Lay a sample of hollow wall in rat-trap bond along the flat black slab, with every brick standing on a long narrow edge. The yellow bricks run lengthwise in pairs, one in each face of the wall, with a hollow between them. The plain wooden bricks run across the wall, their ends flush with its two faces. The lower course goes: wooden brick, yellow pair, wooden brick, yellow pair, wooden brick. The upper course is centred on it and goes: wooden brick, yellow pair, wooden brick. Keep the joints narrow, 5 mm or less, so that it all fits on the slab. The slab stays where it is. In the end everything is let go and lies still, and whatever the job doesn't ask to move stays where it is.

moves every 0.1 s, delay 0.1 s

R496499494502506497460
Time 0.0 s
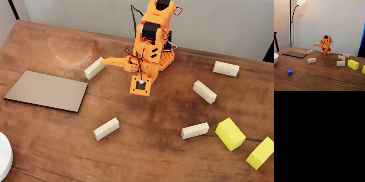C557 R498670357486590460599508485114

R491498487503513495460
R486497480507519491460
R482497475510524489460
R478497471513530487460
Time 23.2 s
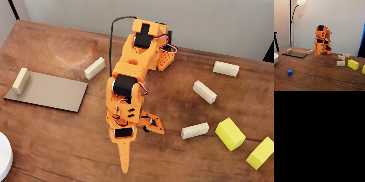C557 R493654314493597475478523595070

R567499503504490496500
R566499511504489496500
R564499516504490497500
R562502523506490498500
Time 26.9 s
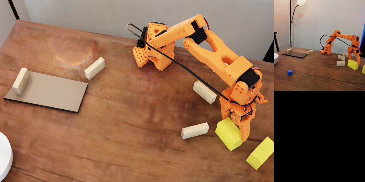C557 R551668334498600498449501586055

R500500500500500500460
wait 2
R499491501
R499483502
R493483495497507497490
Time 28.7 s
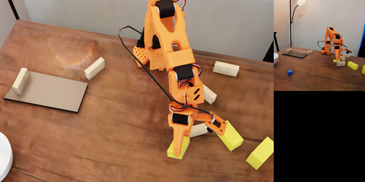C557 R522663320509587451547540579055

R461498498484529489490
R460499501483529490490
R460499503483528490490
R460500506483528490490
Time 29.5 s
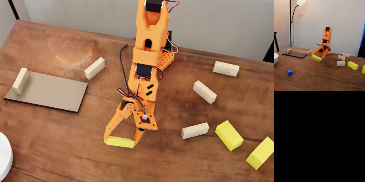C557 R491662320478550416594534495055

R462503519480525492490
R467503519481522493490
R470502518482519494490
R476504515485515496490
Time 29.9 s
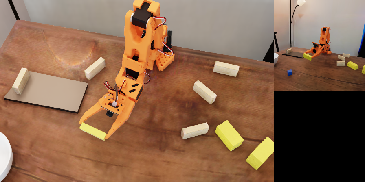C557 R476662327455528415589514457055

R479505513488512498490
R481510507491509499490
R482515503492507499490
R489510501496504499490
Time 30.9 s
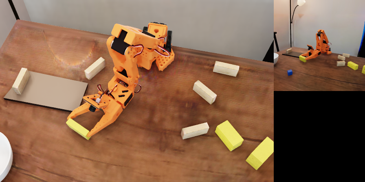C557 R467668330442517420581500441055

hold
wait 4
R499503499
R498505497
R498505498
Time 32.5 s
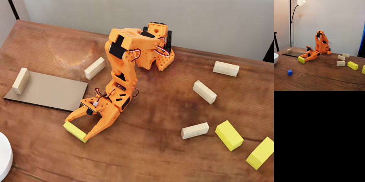C557 R466670329441516421580500440055

hold
hold
hold
hold
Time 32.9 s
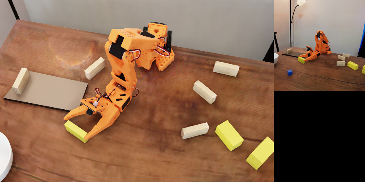C557 R466670329441516421580500440062

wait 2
R505495500500498500500
R509489499499497500500
R510485503504497501500
R509482507508498503500
R507488504515496504500
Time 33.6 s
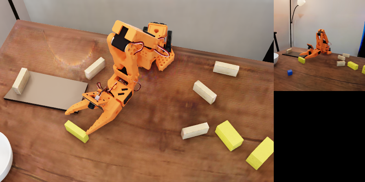C557 R467665332441517421580501441062

R504493501521495505500
R499493499525494506500
R495494499529493507500
R495493498529490507500
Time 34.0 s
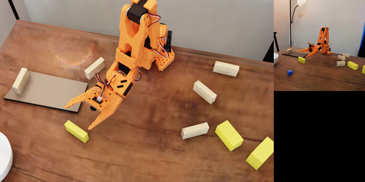C557 R468664333445542428584526452062

R497493496528487506500
R498495496528485504500
R498498497528484502500
R498498496526482502500
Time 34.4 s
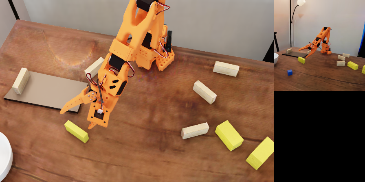C557 R468664332455568442588546487062

R497498496526481500500
R498501498526480498500
R498501497524479497500
R499502498524478495500
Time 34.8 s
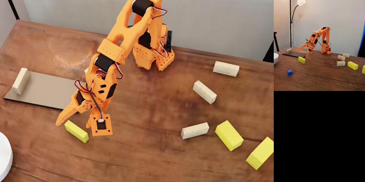C557 R467663331469587461584544531062

R498502498523477494500
R498503498520477493500
R499503498518478492500
R499503499514483493500
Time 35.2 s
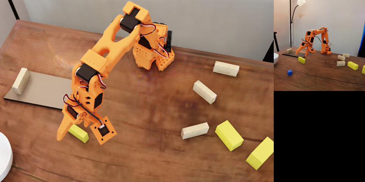C557 R467664330486598484569521569062

R499502499509488494500
R500501500505494497500
hold
hold
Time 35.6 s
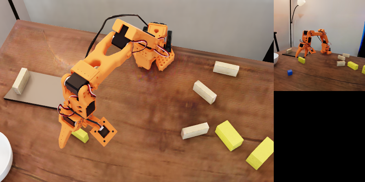C557 R467665329494600494560508580062

hold
hold
hold
hold
hold
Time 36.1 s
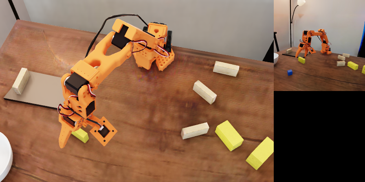C557 R467665329494600494559508580062

hold
R499506500500499501460
R498513499499499501460
R498515500500500501473
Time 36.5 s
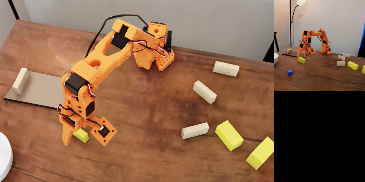C557 R466666329494600494559509581040

R499514500500500500491
R500509500
R501504500
R501502500
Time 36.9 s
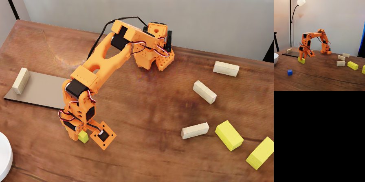C557 R466670329493600494559509581022

hold
hold
hold
hold
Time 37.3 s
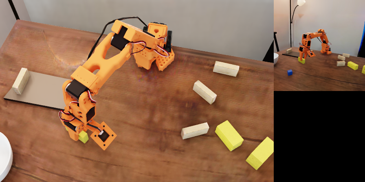C557 R466671329493600494559509581022

hold
hold
R500500500500500500478
R500500500500500500478
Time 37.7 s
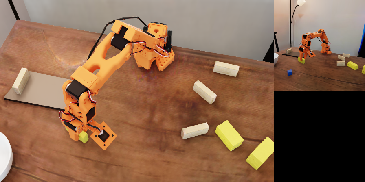C557 R466671329493600494559509581018

R500500500500500500487
R500500499500500500487
R500500500500500500487
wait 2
R500491501
R501482502
R494483507500498500490
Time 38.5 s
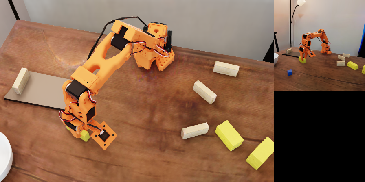C557 R467670330495600495559507581014

R486484511500496501490
R477488522501494501490
R472491529500491503490
R469492540501490502490
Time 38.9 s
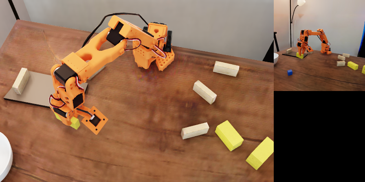C557 R460665336494600495551507586014

R469492547502489502490
R474493548502490502490
R479493546502490502490
R486496538502492501490
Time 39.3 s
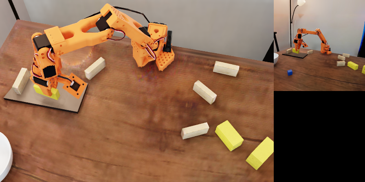C557 R447663355492600498535505594014

R490500531502494500490
R493508521502495498490
R493513516501498497490
R497509508
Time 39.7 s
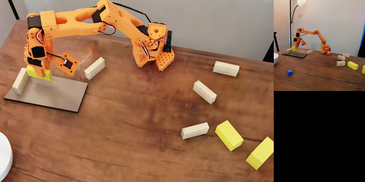C557 R442664366492600499526503597014

R499502503
hold
hold
hold
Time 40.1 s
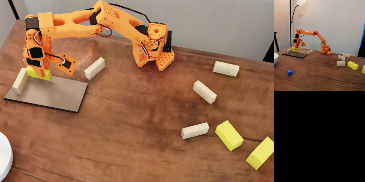C557 R441665367493600499526502597014

hold
R498502501500499501490
R496505501500499503490
R496506501500499503490
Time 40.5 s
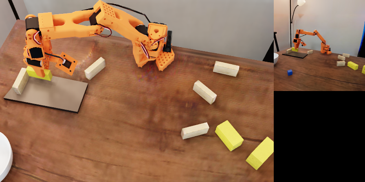C557 R441666367493600499525502597014

R499506501
R498505501
R499503501
hold
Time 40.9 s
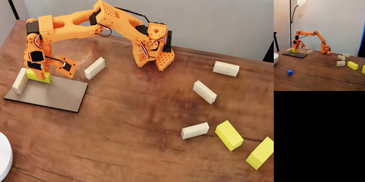C557 R440668367492600499524503597014

hold
hold
hold
R500501501500500499540
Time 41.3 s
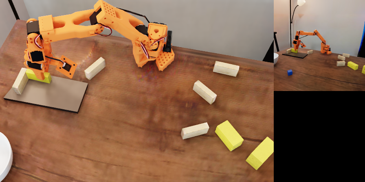C557 R440668367491600499524503597014

R500501501500500499540
R500500500500500500540
R499500499500500500524
R500500499500500500511
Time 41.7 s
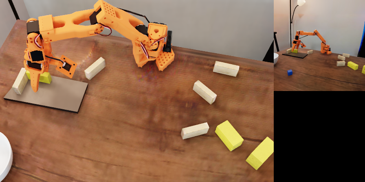C557 R440669368491600499524503597057

hold
hold
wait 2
R501493501
R503487502500500501500
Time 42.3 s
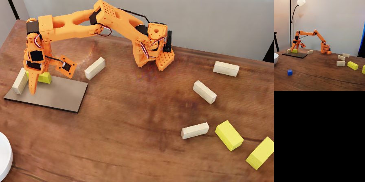C557 R440669368492600499524503597064

R507483493499498502500
R510479484499497504500
R519486473498495502500
R526491463498492502500
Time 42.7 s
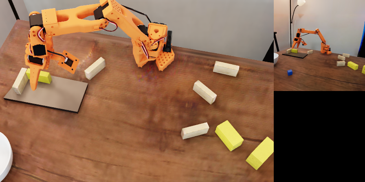C557 R444662365489599498522504597064

R536494459498491500500
R544495456499490498500
R549496456499488498500
R550497459500487498500
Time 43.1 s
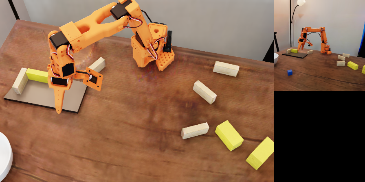C557 R460661349492600496509505599064

R551497461500487498500
R553498464501488498500
R557499470501487498500
R560500476502487498500
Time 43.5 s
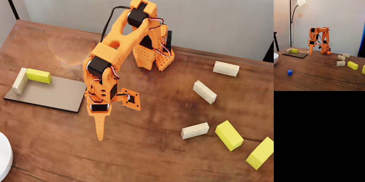C557 R482660333496600495492505600064

R562500485502487498500
R563499491502487499500
R564500498503487499500
R565501503503487500500
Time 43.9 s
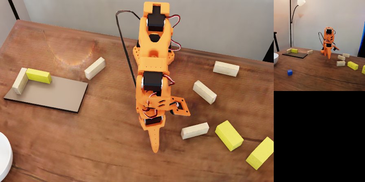C557 R508660328498600497474502597064

R564504506502488500500
R563507508502488501500
R559509510502488501500
R555510511502489501500
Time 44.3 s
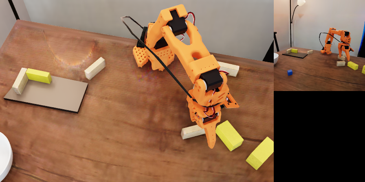C557 R535662331498600499458500591064

R541509511502493501500
R531506510501495501500
R516503506
R506501503
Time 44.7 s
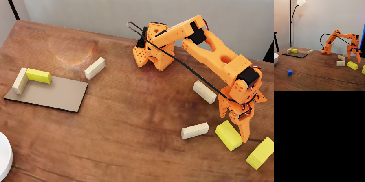C557 R550665334497600501450498586064

hold
hold
hold
hold
hold
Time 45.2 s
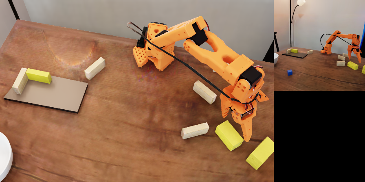C557 R550665335497600501449498586064

hold
R501507499500498500500
R502513498
R501516499501498501500
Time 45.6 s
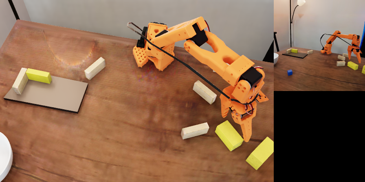C557 R551666335496600501449497586064

R500516500
R499510501
R500503500
hold
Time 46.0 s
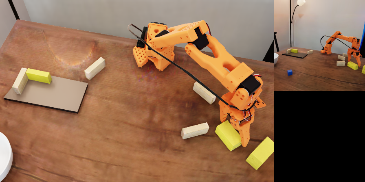C557 R551671334495600502450495586064

hold
hold
R500501501501499500460
R500501500500500500460
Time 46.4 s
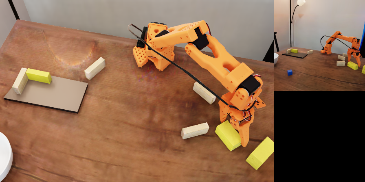C557 R551671334495600502449495586060

R500501500500499500460
R500500500500500500460
R500500500500500500460
hold
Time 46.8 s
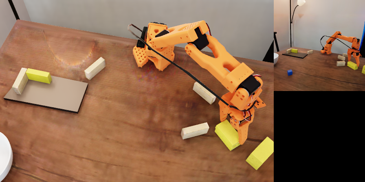C557 R551671334495600502449495586056

hold
R500491501499501500490
R499481501499501499490
R493482495496507497490
R488484486491515494490
R484491487492518494490
R481495486492519494490
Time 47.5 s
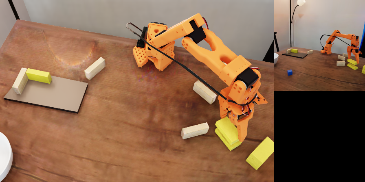C557 R549666333499600498457502590056

R477496485490522493490
R471495483489527491490
R466495484487530490490
R464496485486531490490
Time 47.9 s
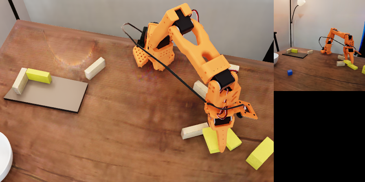C557 R540666327507598482490519598056

R463496487486532490490
R462496489486532489490
R462495491485531489490
R461496493485530489490
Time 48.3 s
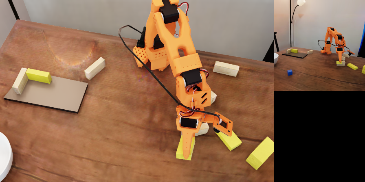C557 R526665321509591459536535586056

R461496496484530490490
R460496498483530489490
R460496501482529489490
R460497504483529489490
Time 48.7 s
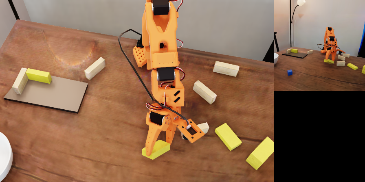C557 R511664318501578437573542553056

R460498506482529490490
R460500508481528490490
R460499512481527490490
R461499514480527490490
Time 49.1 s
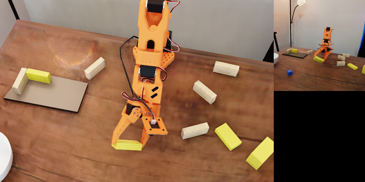C557 R495663319484558420593537507056

R462502517480526491490
R463502519479525491490
R466501519480522493490
R470501519482520494490
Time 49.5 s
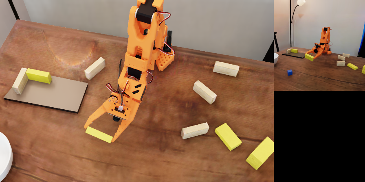C557 R479662325460534415592519465056

R476502516484516495490
R480503513487512497490
R481510508491510498490
R482514503492508499490
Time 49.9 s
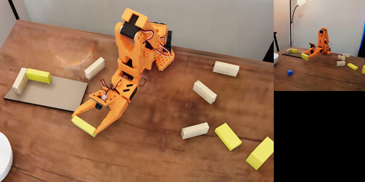C557 R471664330446521418584503446056

R489509502495505499490
R494502502498503499490
R495497501
R496497501
